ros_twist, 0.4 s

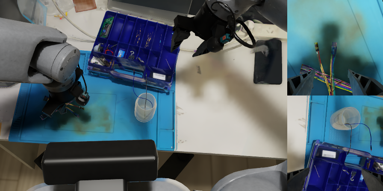R 390 -176 219, -9 35 -93, 1 94 35, 58. L 330 122 48, 0 0 -100, -86 51 0, 38. Camera 0 -16 846, 40 -8 -91, -5 -100 7

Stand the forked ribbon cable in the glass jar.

right_twist: {linear: {x: 0.008, y: -0.028, z: 0.004}, angular: {x: 0.06, y: 0.02, z: -0.01}}
right_gripper: {position: 0.062}
left_twist: {linear: {x: 0.002, y: -0.002, z: 0.000}, angular: {x: 0.00, y: 0.00, z: 0.00}}
left_gripper: {position: 0.038}
